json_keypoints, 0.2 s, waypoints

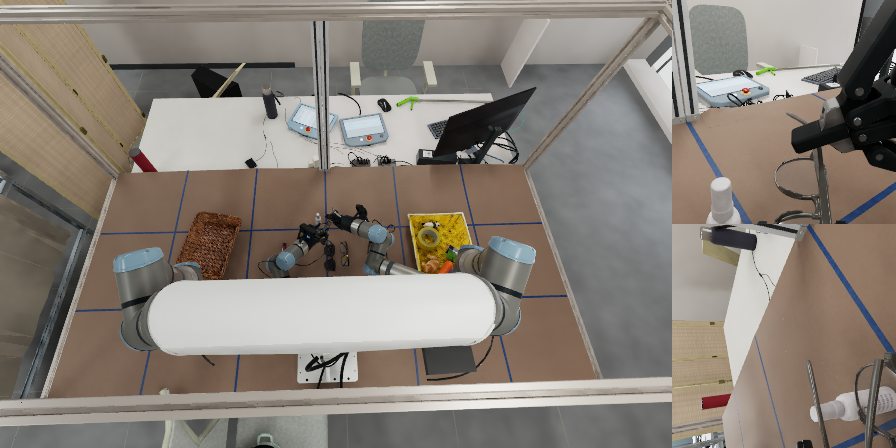R 587 -22 165, 54 70 -46, -28 -36 -89, 1. L 555 4 112, 72 -55 -42, -59 -81 6, 49. Camera -163 -16 1585, 45 -3 -89, -4 -100 1
{"right": {"points": [521.8, -106.3, 220.2, 590.1, -18.3, 174.4, 584.3, -25.7, 156.1]}, "left": {"points": [468.3, 70.5, 162.4, 534.5, -23.6, 113.9, 574.8, 32.1, 109.8]}}

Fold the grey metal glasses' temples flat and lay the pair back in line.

{"right": {"points": [529.3, -120.0, 196.2, 598.9, -33.4, 149.7, 593.1, -40.7, 131.8]}, "left": {"points": [468.1, 70.5, 162.4, 546.0, -7.5, 112.7, 562.9, 15.9, 111.0]}}
